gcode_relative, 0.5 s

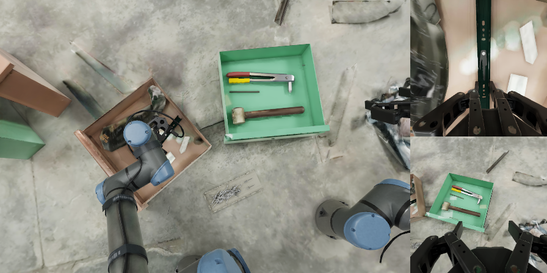R 372 -363 433, 51 0 -86, 0 -100 1, 87. L 523 269 27, -2 4 -100, -85 -53 0, 24. Camera 360 113 1027, 13 -5 -99, -36 -93 0

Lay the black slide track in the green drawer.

T2 G91 G1 X0.6 Y-2.3 Z21.8 A0.3 B-0.2 C4.1 S0.0
